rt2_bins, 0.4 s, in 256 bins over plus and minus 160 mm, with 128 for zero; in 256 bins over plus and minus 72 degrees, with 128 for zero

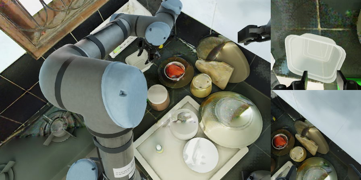R 362 -226 419, 42 0 -91, 0 -100 0, 88. L 543 161 90, -15 49 -86, -72 -65 -24, 53. Camera 11 -17 887, 41 22 -89, 8 -97 -21

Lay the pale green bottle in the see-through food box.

0 128 128 128 128 128 128 0 182 197 141 117 118 160 102
